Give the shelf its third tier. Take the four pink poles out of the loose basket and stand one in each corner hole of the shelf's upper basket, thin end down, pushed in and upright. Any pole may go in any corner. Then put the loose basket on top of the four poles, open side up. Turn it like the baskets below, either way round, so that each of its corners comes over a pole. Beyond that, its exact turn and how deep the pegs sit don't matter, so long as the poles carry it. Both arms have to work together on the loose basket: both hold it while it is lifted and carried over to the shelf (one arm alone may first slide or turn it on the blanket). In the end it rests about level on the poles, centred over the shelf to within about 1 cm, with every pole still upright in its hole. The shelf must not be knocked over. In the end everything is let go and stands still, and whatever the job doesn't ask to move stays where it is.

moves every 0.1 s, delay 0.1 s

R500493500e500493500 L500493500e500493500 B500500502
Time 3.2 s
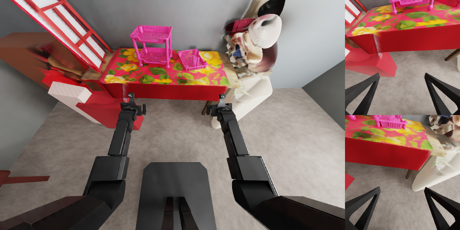C560 R575633348507554584599487500099e582607231 L442631348493555583599513500099e436607231

R502486499e501486499 L501488499e500486500
R502479499e501479499 L501481499e500480500
R502473500e501473500 L501474500e500474500
R502469500e501469500 L501470500e500469500
R502465499e501465499 L501466500e500465500
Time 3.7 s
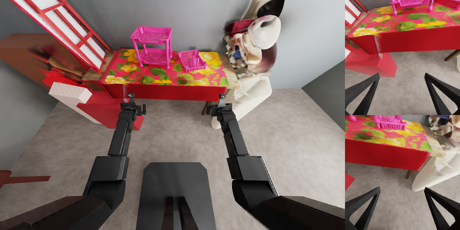C559 R573633349508555583599487499099e578606232 L440631350494555583599513499099e432606233

R501462499e501461499 L501462500e500462499
R501457501e500458500 L500458500e500458499
R500456501e499454500 L500458500e500454499
R501457501e500450499 L500458501e500450499
R502456501e499446499 L500458501e501446499
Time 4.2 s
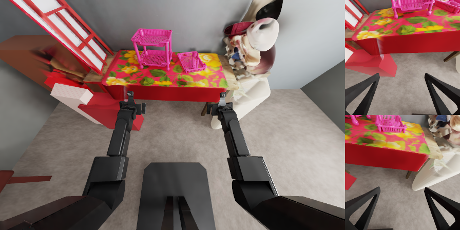C559 R566632349507556583599488500099e574609232 L434629349492556583599514500099e427609232

R503456501e499442499 L501458501e503443499
R503456501e498438498 L501457501e504439499
R503457501e497436498 L501458502e505436499
R502464501e495439498 L501465502e505440498
R502470502e495443498 L501471503e506443498
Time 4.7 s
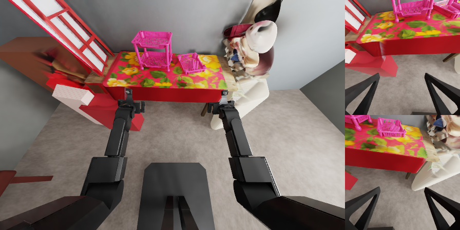C560 R571626346507556583599488500099e579606230 L438624346492556583599514500099e430606230

R502475501e494446498 L501476502e507446498
R503479500e494449498 L501479501e507449498
R502480500e495452498 L501481500e507452498
R503484499e494455498 L501485500e507455498
R502485499e494458498 L501485500e507458498
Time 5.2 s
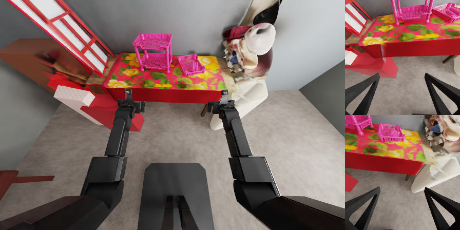C559 R573623348507554584599488499099e580603231 L440621348493554584599514500099e431603231

R502484499e495461498 L501484500e506461498
R500484500e495463499 L501483500e506464498
R500483500e495466499 L501483500e506467498
R500484500e496469499 L502484499e506470498
R500483500e496472499 L502484499e505473498
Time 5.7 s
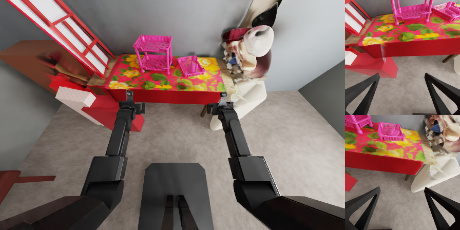C559 R574628349507554584599487500099e582605232 L441627349493555583599514499099e433605232

R500483500e496475499 L501484500e504475499
R499483500e496478499 L499484500e502478499
R497483500e497481500 L499484500e501480499
R498485500e498484500 L500485500e501483499
R498488500e498487500 L500488500e501486499
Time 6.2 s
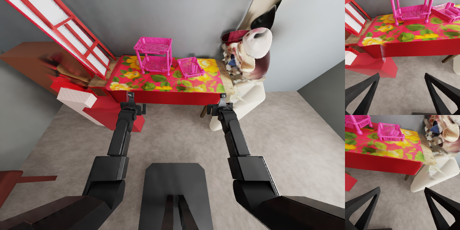C559 R571631348507554584599487501099e579606231 L438629347492555583599513500099e431606230

R498491501e498489500 L500491500e501489499
R498493501 L500493500
R498496501 L500496500
R498497501 L500497501
R497497501 L500497501
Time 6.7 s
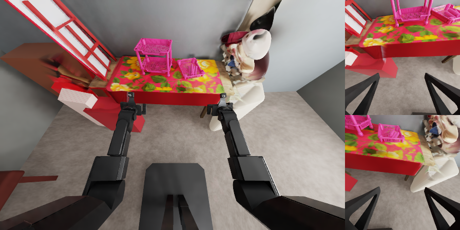C559 R573632349508554584599487499099e580606232 L440630350493555583599513499099e431606231

R498497501 L500497501
R497498501 L500497500
R498498500 L500497500
R498498500
R499498500
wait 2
R500499496496500501494 L498497494501502499500
R500497492492500501494 L497494489502503499500
R502490484485499502477 L491487471505507497490
R504483477479499504481 L485479459508510496490
R508477475477499503469 L472472444511512498483
R513476474476499502481 L473466438513515496489
